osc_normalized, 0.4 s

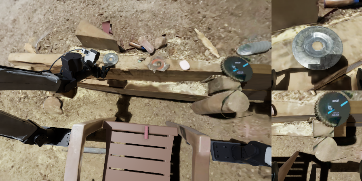R 270 -470 305, 44 1 -90, 1 -100 -1, 98. L 399 243 44, 76 -37 -54, -43 -90 2, 98. Camera 60 1 564, 34 6 -94, 8 -100 -4

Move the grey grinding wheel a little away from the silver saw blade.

[0.000, 0.000, 0.000, 0.000, 0.000, 0.000, -1.00, 0.025, -0.010, -0.042, -0.004, 0.003, 0.004, -1.00]
